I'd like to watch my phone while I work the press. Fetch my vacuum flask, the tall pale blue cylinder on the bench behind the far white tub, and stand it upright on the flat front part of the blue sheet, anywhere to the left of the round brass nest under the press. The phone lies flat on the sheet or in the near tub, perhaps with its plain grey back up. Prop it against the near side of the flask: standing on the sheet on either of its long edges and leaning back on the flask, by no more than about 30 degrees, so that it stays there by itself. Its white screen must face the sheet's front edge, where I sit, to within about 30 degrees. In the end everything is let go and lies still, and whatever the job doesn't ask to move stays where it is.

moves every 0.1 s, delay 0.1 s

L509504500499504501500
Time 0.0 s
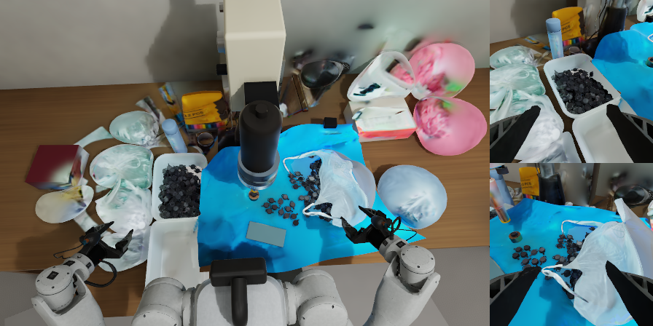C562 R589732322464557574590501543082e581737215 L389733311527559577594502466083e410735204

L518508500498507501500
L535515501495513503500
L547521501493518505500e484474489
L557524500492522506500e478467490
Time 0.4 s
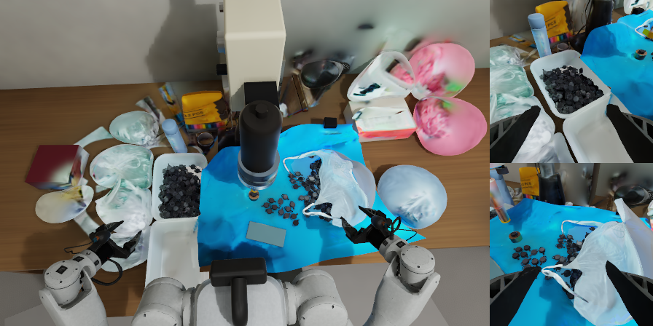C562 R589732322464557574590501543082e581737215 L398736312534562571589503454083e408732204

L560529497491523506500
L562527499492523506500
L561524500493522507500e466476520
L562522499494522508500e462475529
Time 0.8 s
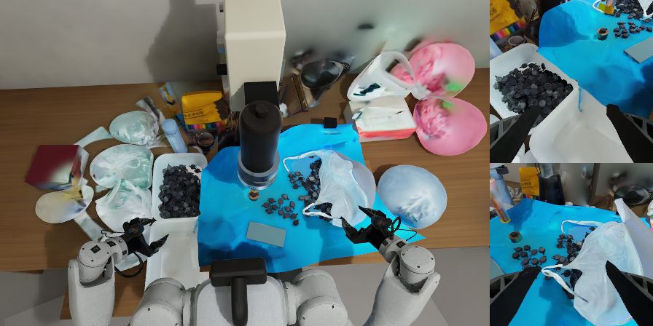C562 R589732322464557574590501543082e581737215 L422747313548572551571503429083e398723205

L563524496493522508500
L562522498494521509500
L562519499495521509500
L562517499496521510500
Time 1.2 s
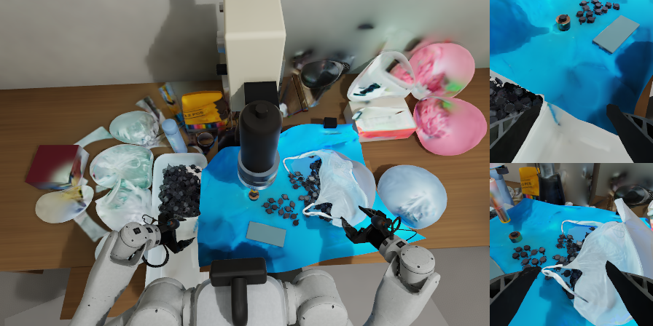C562 R589732322464557574590501543082e581737215 L447756313551581529548502412083e383714222

L560517499497521511500
L558518501498521514500e524331651
L571518505500523514500e556326670
L586522504500528518500e586316690
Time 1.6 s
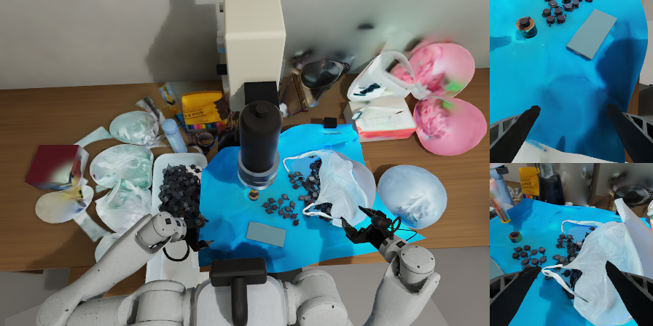C562 R589732322464557574590501543082e581737215 L465761313551584516532499405083e376709246

L595529503500533525500e616309704
L600536500502538533500e646303709
L601546499504542542500e676295705
L592555498508544550500e700288688
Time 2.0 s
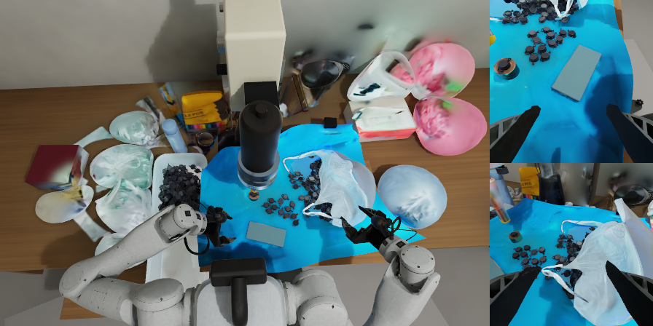C562 R589732322464557574590501543082e581737215 L490757314564577507521491403083e382714268

L579565502514544558500e720283660
L550572511519538560500e716284621
L520579528525529561500e704297578
L488578549529517556500e670324538
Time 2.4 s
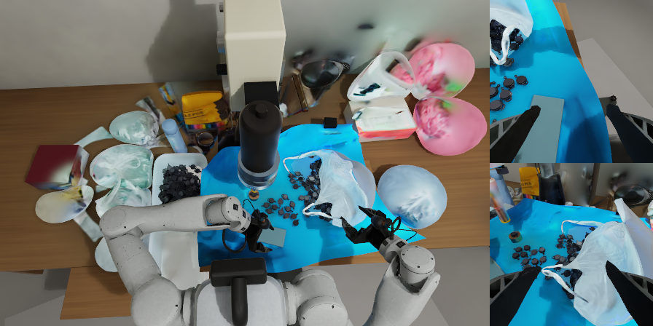C562 R589732322464557574590501543082e581737215 L525756301559578478484485402083e407700304

L469564566530507546500e629363507
L466539567525501531500e583410489
L481510542515500513500
L496500510504500503500
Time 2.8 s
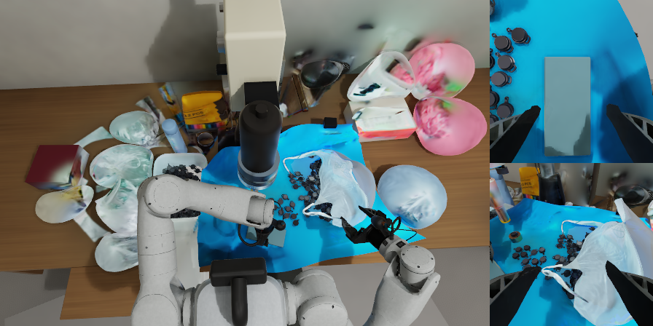C562 R589732322464557574590501543082e581737215 L519774314518598494478499403083e442663314

hold
hold
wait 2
L498507500
L496515499500501500500
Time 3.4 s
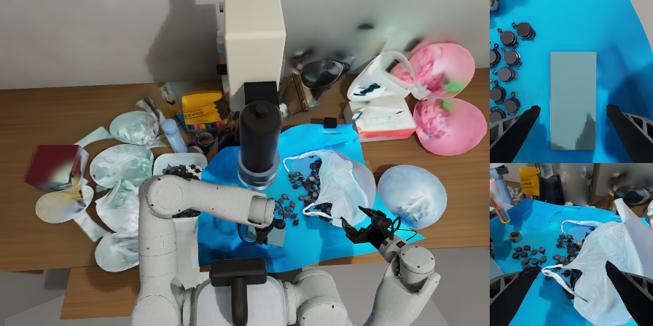C562 R589732322464557574590501543082e581737215 L519774315517599496478500402083e444662314

L496525497
L497530497
L499525496
L500518496
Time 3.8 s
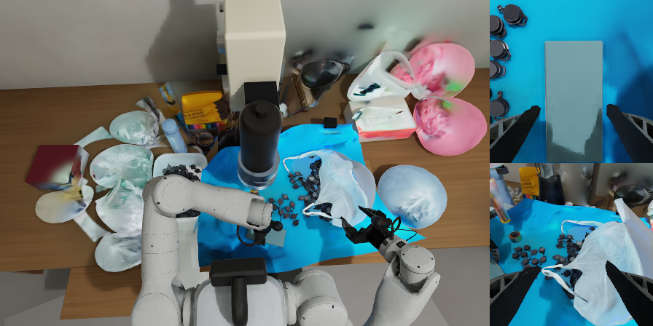C562 R589732322464557574590501543082e581737215 L517783315517599496477500403083e445666315

L501509498
L500504498
L501501499500501500460
L501501499500501500460
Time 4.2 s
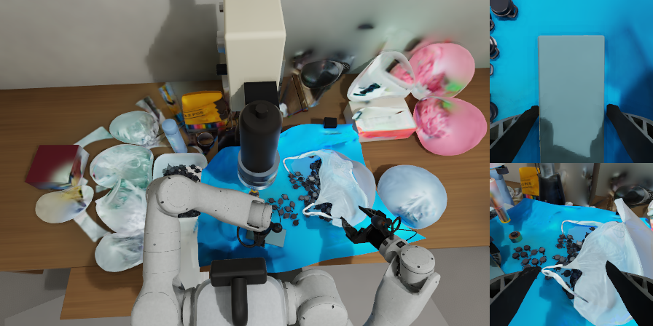C562 R589732322464557574590501543082e581737215 L517786315516599496477500403078e446669316

L501500499500501500460
L500500499499500499460
L500500499499500499460
hold
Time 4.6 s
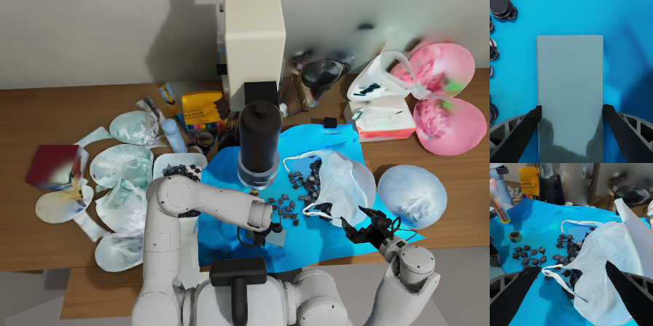C562 R589732322464557574590501543082e581737215 L517786315517598496476500403074e447669316

hold
hold
hold
R490502500502496499460 L498491499
R480504501505492499460 L496482499500499499490
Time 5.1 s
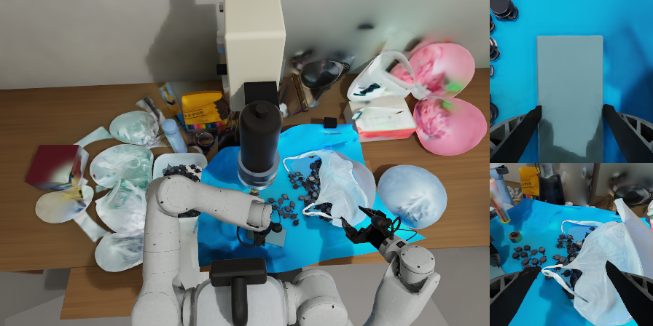C562 R589732322463557574590500544076e581737214 L517786314517598495476499403074e444668316

R461508501509484498469 L479474505500494492490
R447511501511479497488e488496485 L461472508498489486490
R438513501513476496500e491490482 L443478510497484483490e398500475
R435518498512475495500 L438483509497483482490e392511459
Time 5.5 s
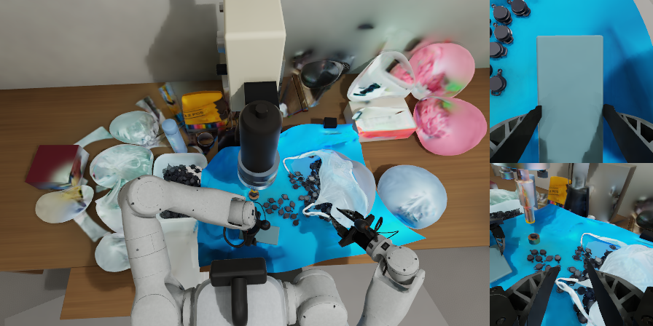C562 R572735323448548571576488564038e576738212 L507777314531595495485500401074e426664310

R433517499513474496500 L435487505496481483490
R433516499514474496500e506495498 L436487505496481484490
R433515499515475496500e512493501 L436487506496481486490
R432518496514475495500 L435487507496481487490e435538403
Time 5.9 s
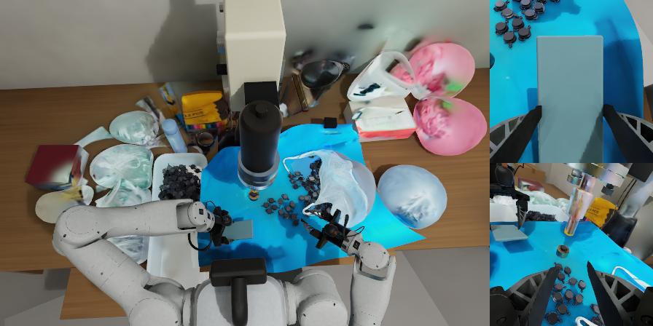C562 R546742322428538557548467582038e576738210 L481772314552585500508495400074e389671286

R432517496514475495500 L437487507496481488490e449558390
R433514496515476495500 L437488507496479488490
R434514495517477495500e511510524 L438489508497479489490
R434515494518478495500e507513527 L439488509497479490490
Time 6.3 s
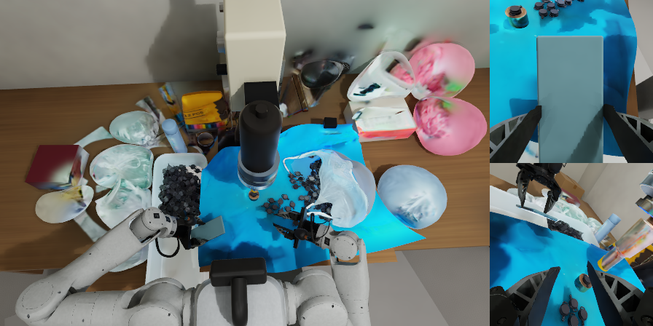C562 R519749320414535538515446583038e579740217 L455769312563577507529485405074e374691246

R434514493519479494500 L439490508497479492490
R435510494520480493500 L440494502496481494490
R437504496521481492500 L455497500496487496490e508500477
R439498498522482491500 L468498500497491498490e502494489
